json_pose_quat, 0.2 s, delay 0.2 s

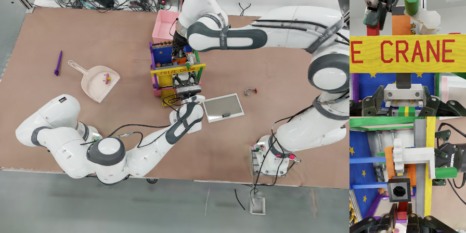R 375 41 307, -4 27 -96, -98 -19 -1, 16. L 374 -9 187, 97 23 10, 23 -97 0, 60. Camera -207 10 1090, 32 1 -95, 5 -100 1
{"right": {"position": [0.375, 0.041, 0.307], "rotation": [0.094, -0.765, 0.629, 0.103], "gripper": 0.016}, "left": {"position": [0.374, -0.009, 0.187], "rotation": [0.084, -0.664, -0.078, -0.739], "gripper": 0.060}}

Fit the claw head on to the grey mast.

{"right": {"position": [0.369, 0.039, 0.305], "rotation": [0.088, -0.773, 0.619, 0.103], "gripper": 0.000}, "left": {"position": [0.380, -0.007, 0.185], "rotation": [0.079, -0.666, -0.078, -0.738], "gripper": 0.021}}
